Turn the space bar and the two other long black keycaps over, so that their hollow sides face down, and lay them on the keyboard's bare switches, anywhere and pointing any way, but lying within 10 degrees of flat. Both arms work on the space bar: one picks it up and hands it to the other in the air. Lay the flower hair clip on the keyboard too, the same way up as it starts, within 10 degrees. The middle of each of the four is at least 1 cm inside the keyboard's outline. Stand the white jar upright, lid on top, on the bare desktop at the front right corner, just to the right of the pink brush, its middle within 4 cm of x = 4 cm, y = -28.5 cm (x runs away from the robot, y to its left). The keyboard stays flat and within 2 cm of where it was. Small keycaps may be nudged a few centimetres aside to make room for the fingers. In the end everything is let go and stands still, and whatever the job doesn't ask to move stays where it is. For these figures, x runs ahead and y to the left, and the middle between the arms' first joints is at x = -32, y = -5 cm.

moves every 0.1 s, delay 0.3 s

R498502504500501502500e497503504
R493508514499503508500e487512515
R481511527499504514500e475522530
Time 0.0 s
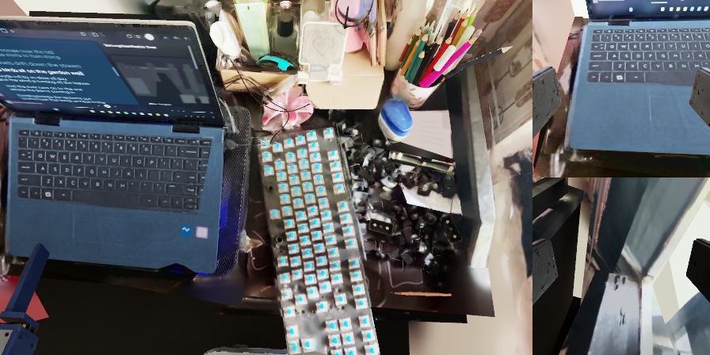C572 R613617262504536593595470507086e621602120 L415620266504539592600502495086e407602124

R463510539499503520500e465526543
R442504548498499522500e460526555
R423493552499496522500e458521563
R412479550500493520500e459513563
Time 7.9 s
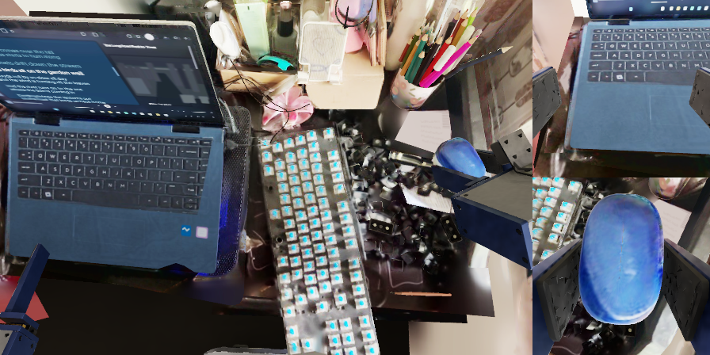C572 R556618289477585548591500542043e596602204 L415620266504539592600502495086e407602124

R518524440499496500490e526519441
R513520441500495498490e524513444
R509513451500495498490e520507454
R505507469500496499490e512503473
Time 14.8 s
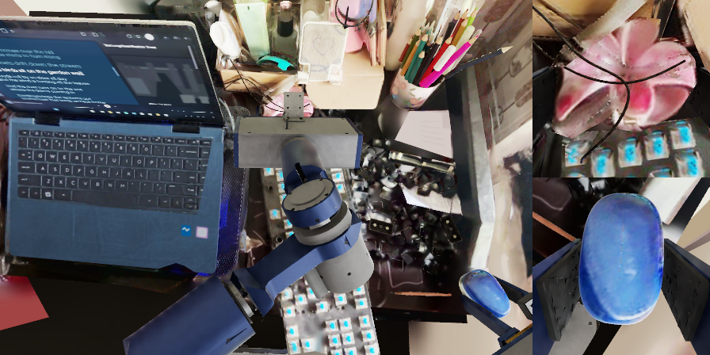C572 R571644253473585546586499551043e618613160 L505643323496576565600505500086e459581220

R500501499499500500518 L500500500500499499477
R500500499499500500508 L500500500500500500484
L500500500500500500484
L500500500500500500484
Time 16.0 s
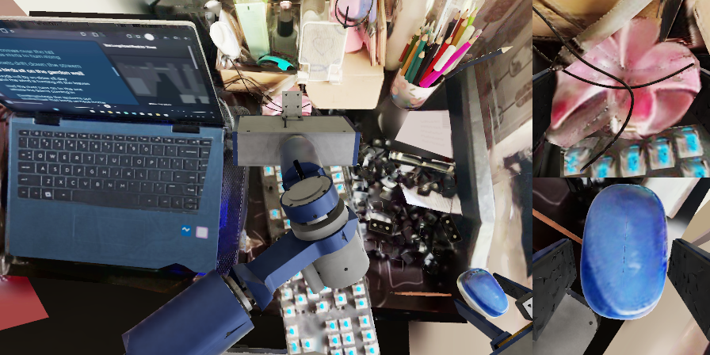C572 R571646252473585546586500551060e618613160 L504644324496576565600505500081e459580221

R498478503500497498500 L501484499500501500490
R495485506499495497500 L502490495500504500490
R492490509499493496500 L503496493500505499490
R492493509499491496500 L503500491500506499490
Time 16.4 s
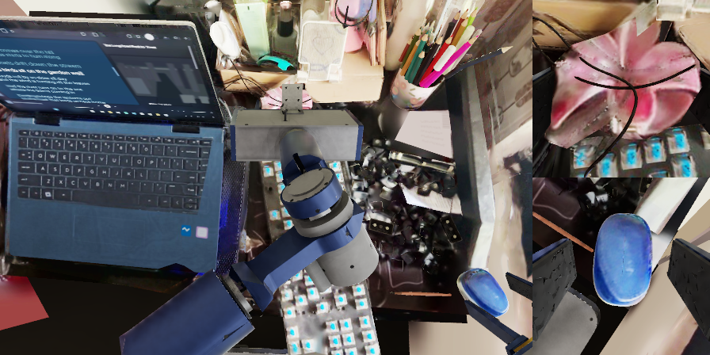C572 R571637252474585545585499552060e618613166 L505638324496576565600505500081e459581220

R492494509499491495500 L504500490500508500490
R492494509499492495500 L504502489500508500490
R491493510499492495500 L503503489500507500490
R492494510499491495500 L503503489500508500490
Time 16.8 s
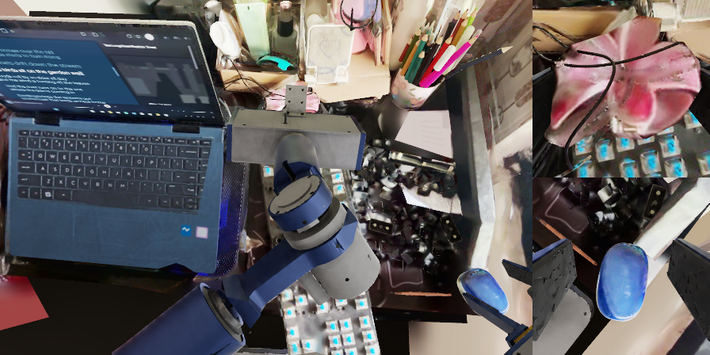C572 R568633256474588540579495562060e617611179 L507636320503576565600504491081e457586217

R492494510499491495500e499490526 L504502489500508500490
R492496510499491495500 L503502489499508500490
R492497510499490495500 L504502490499508500490
R494500511498489494505 L504502490500508500490
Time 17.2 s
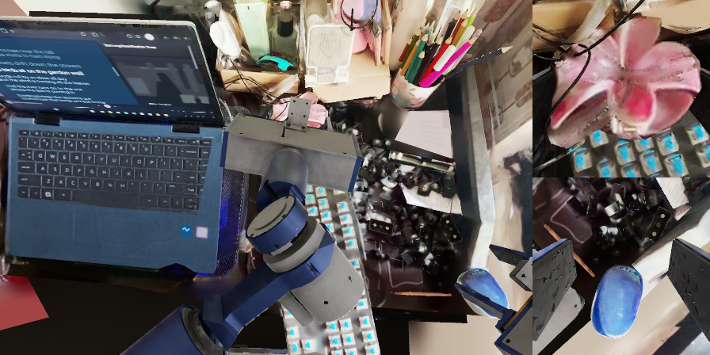C572 R564631260476590535569491572060e616608190 L509636316511575565598504479081e453592213

R495503512498489493505 L503501490500508500490
R496505511499489493506 L503502491500508500490
R496506510499488493505 L503502492500508500490
R497506510498488493506 L502501493500508500490
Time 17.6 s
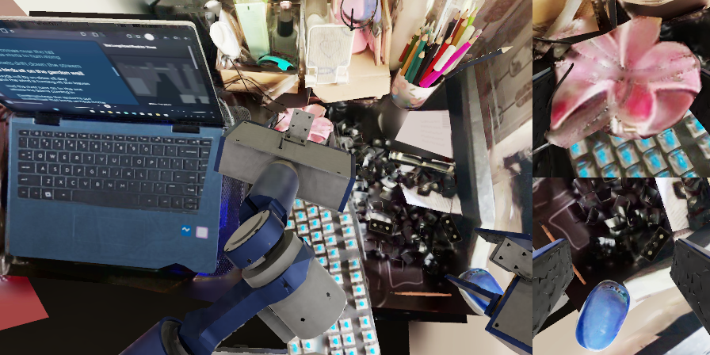C572 R562630263478593530557488581064e615603199 L510636312518575563595504468081e450595211

R497505510498488494505 L502501494500508500490
R497504509498489494506 L502501494500507500490
R497504509499489493505 L502501494500507500490
R497504508499489494506 L502501495500507500490
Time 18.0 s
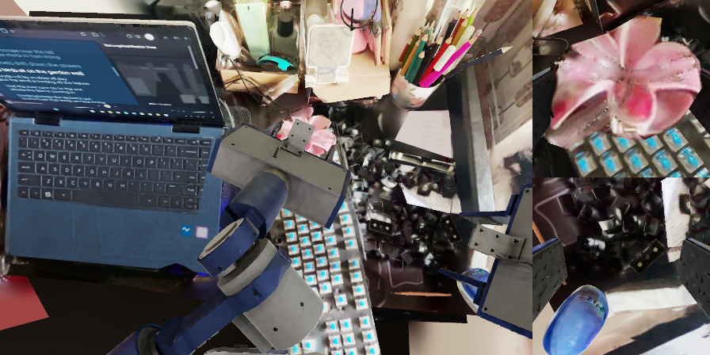C572 R560633268484596522538485591073e613598208 L511637308527576560589504455081e445598210

R498503507498489494505 L501501495500507500490
R500503505498491494500 L502500496500508500490
R500504504499492495500 L502500496500509500490
R502504503499493497500 L501501496500507500490
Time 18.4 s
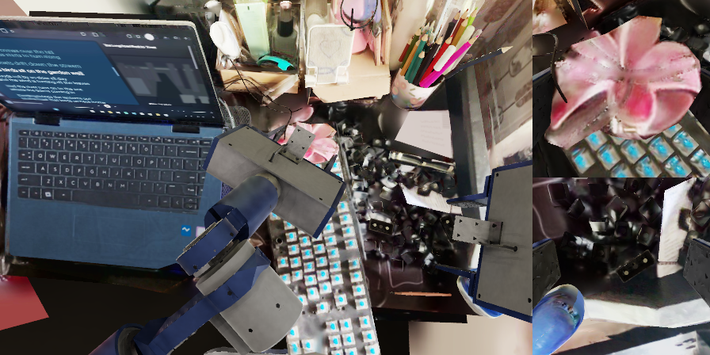C572 R559635271489598518522485596082e612594214 L512637306532576557584504447081e442599210

R503504502499495497500 L501502497500506500490
R502504502500496497500 L501502497500504500490
R503503502500496498500 L500502498500503500490
R503503501499496498500 L500502498
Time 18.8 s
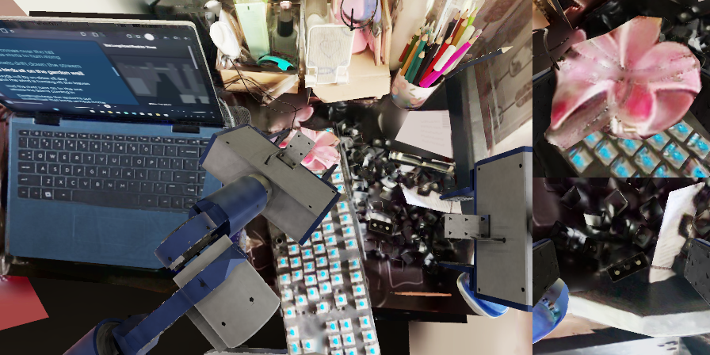C572 R560637273495599514507486599083e610590217 L513638303539576552577504436081e437600211

R502503501499496497500 L500502498500502500490
R502503501500497498500 L501502498500503500490
R502503501500497499500 L501503498500503500490
R502503500 L500503498500503500490
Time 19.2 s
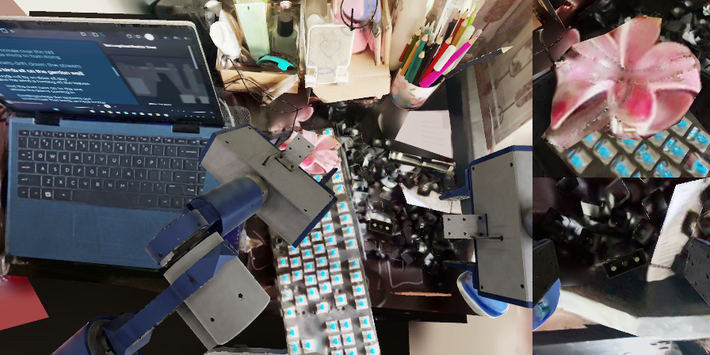C572 R561639274498599513501487599083e610589218 L513638302542576550574504433081e435600212

R502504500 L500502498
R502504500 L501502498500502500490
R502504500 L500503497500503500490
R501504500 L500503497500503500490
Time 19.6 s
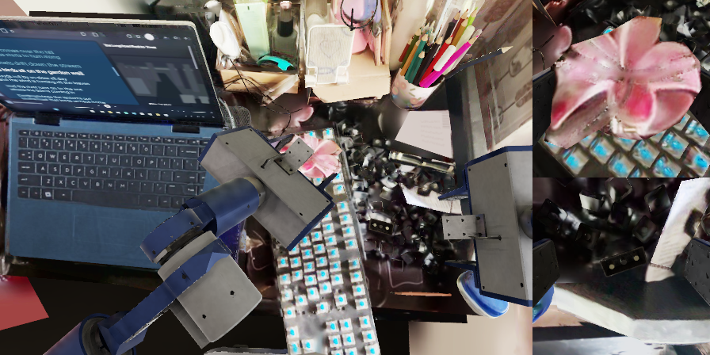C572 R562640274499599513497487599083e611589219 L513640301544576548571504429081e434601212

R501504500 L501503498500503500490
R501503500
hold
hold
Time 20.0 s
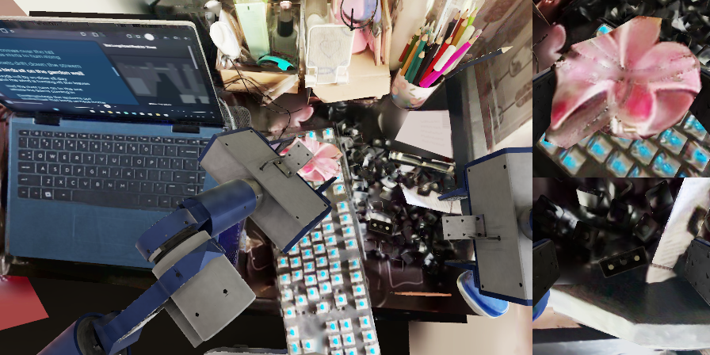C572 R562641274499599513497487599083e611589218 L513641300546576547568504427081e432601212

hold
hold
R501502500 L500500499500500500514
R502503500 L500500499500500500506
R502504499
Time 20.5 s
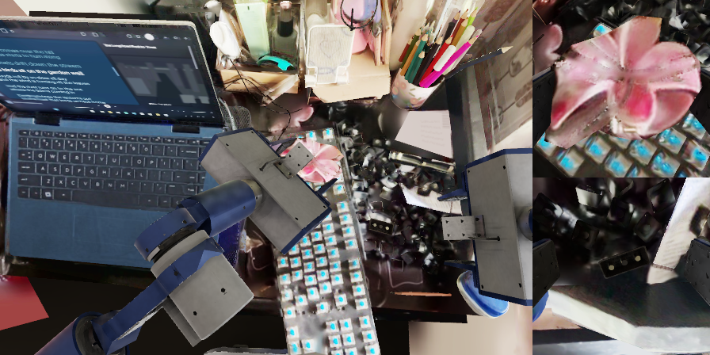C572 R563642274499599513497487599083e612590218 L514641300546576546567504426081e432601212

R501505499
R501504500
R501503500
R501504500
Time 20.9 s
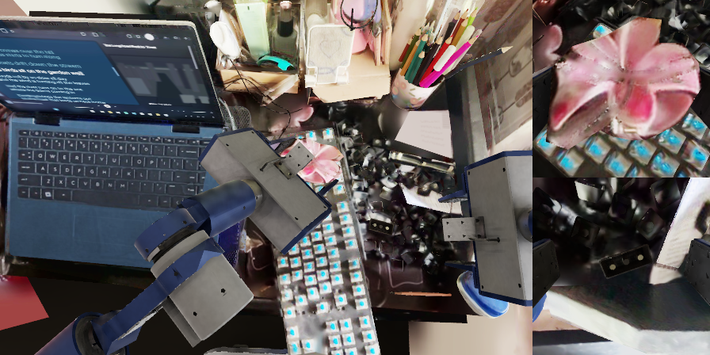C572 R563643274499599513497487599083e612590217 L514641300546576546567504426085e432601212

R501504501
R500504501
R500504500
R500504500
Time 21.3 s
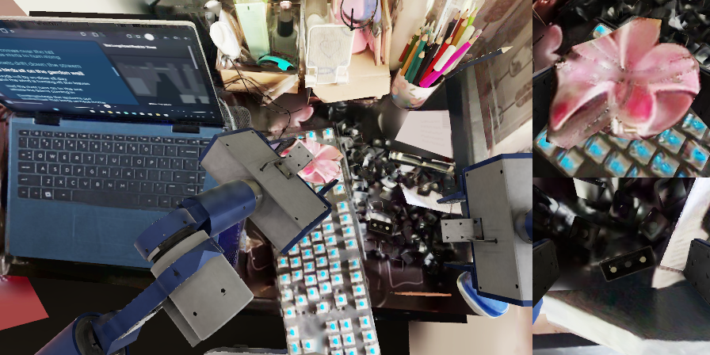C572 R564645274498599513497487599083e612591216 L514641300546576546567504426085e432601212

R500504501
R500504501
R500504500
R500504501499500499491
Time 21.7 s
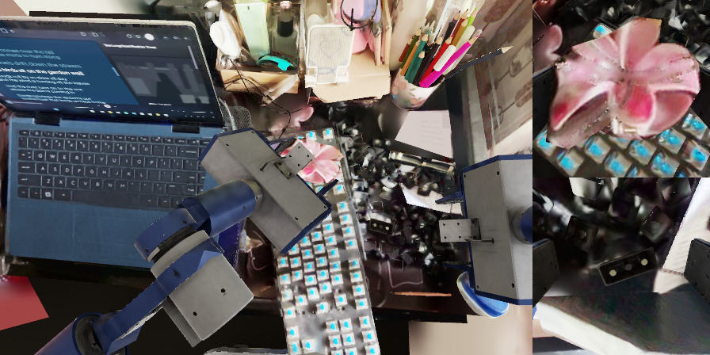C572 R564646274499599513497487599083e612591216 L514641300546576546567504426085e432601212

R500503501497500499491
R499502501496499500486
R499502502495498500488
R499501503493498499481
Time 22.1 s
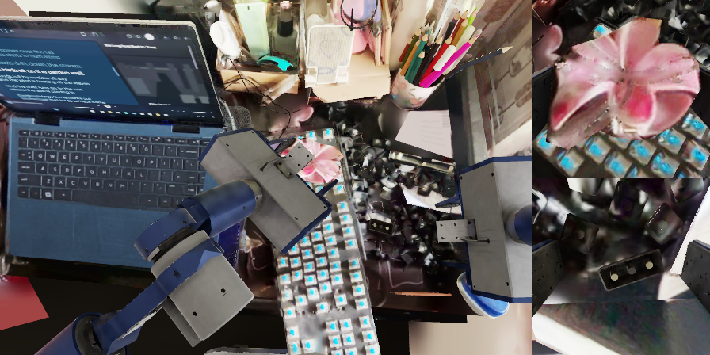C572 R564649274500599511497489599076e612591216 L514641300546576546567504426085e432601212

R499501504493498499484
R499500503496499500481
R500500501499500500485
R500500500500500500490
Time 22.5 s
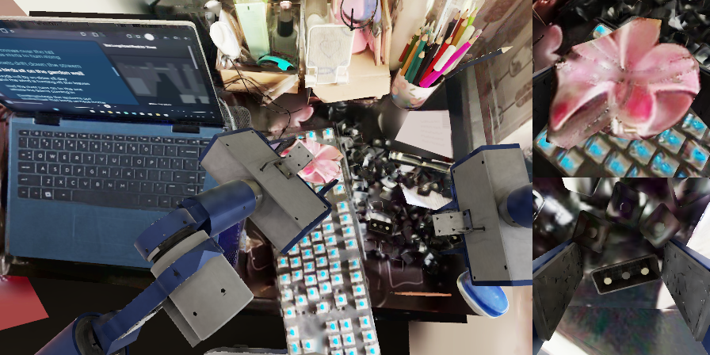C572 R564650275500600502494498600049e609588220 L514641300546576546567504426085e432601212

R500500499500500500490
R500500500500500500490
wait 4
R498494500 L498496498
R497489500 L495492495
R494489500 L493490494
R490490500 L493489493
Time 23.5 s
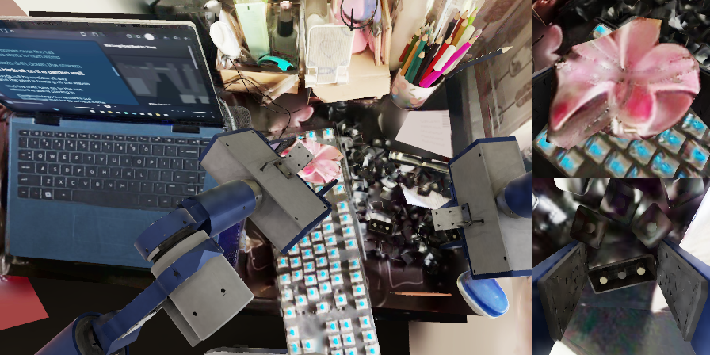C572 R564649275500600500493500600043e607587221 L514640300547575546567504426085e431601212

R490488500501499503490 L495491492499501498500
R492486499502498505490 L497493491499502497500
R493488498504497509490 L499496490499503494500
R491490498506495514490 L502499489499505491500
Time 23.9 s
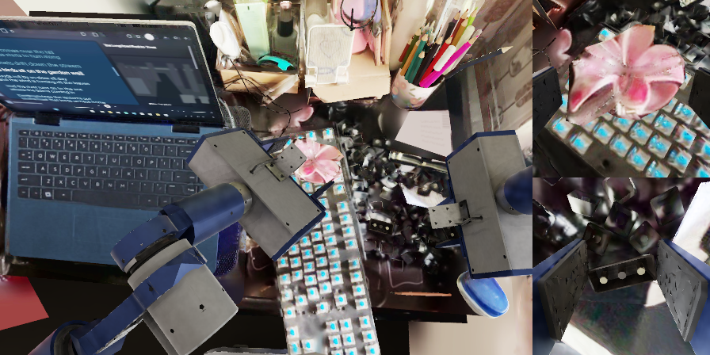C572 R561645275500600500493500600043e605585223 L511636298547575547567505426085e430602212

R491492497506494514490 L503500489499505491500
R491492496505494513490 L503498489499505491500
R489490496506494515490 L504494488499505490493
R487488495507494516490 L505491487499505490493
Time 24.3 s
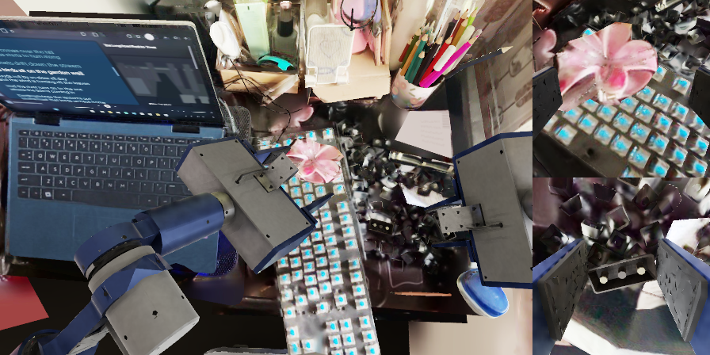C572 R556639275483598507487491599043e612589218 L511634293557571542562496422085e424604209

R487487494506494516490 L505490486499506490492
R486486494506494516490 L504489486499506489493
R486487494507494516490 L504489486498506489491
R486487494507494516490 L505489486498506490493
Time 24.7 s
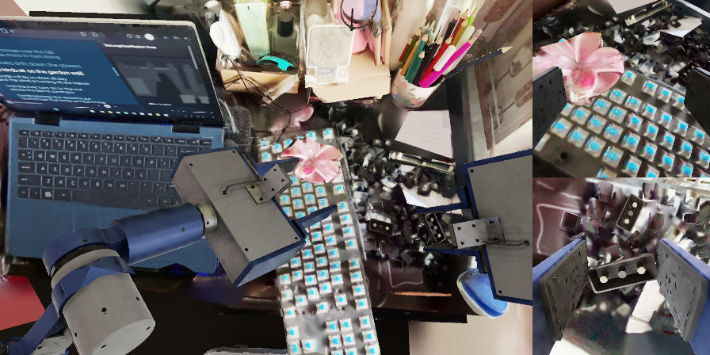C572 R551634273460591514481477595043e619595210 L513631287570562535554486417077e418606206

R485486494506494516490 L505488486499506490492
R485486494506493516490 L505489486499506489493
R486486494506493517490 L504489486498506489492
R485486493506494517490 L504489486498505489493
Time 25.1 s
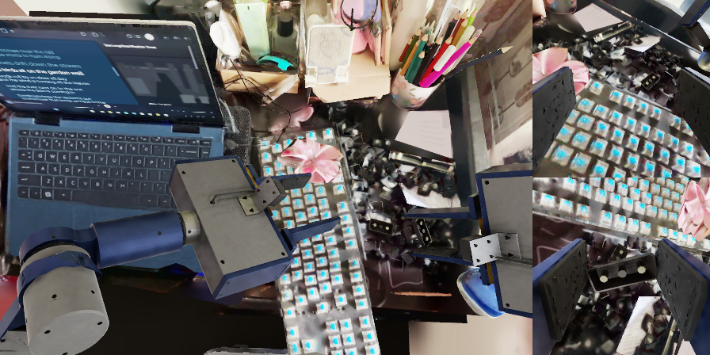C572 R544627271438576519479461590043e623600201 L515625281582550526542476413063e412607204

R485486494506494516490 L505488486499505489491
R486486494506494516490 L505489486499506490493
R486485494506494516490 L504488486498506490492
R485485494506493516490 L504487486498506489493
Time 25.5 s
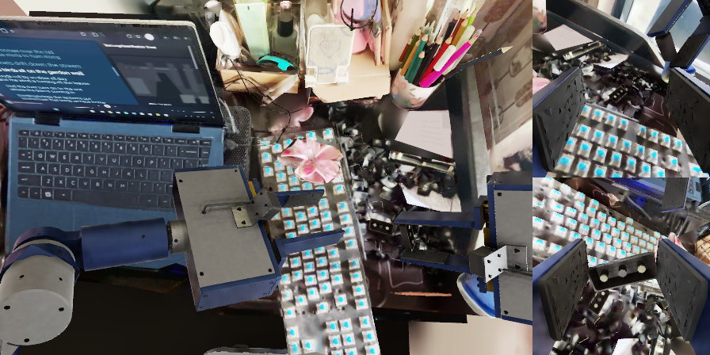C572 R537621269419556519481446582043e623605193 L517620275592536518530468410050e408607202

R485485494506493517490 L505488487499506489492
R485485494505494517490 L505488487498506489494
R487486495505494517490 L507488491498506489500
R489488495506493517490 L508489495499505489500
